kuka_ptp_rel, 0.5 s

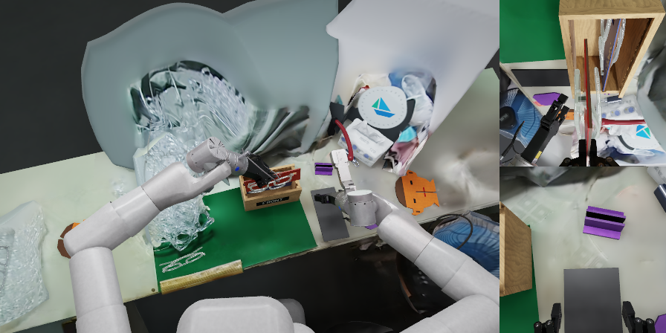R joints 56 67 -74 -107 111 37 -43, 470 -288 84, 50 5 -87, 11 -99 0, 67. L joints -84 20 84 -74 126 -43 40, 494 -96 205, 9 -65 -75, 99 14 0, 3. Camera 73 -12 1133, 44 -2 -90, -6 -100 -1

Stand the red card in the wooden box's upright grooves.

R: GRIP(67.0)
L: PTP_REL {A1 0.55, A2 -0.62, A3 0.51, A4 0.59, A5 0.34, A6 0.36, A7 -0.33}
L: GRIP(0.0)
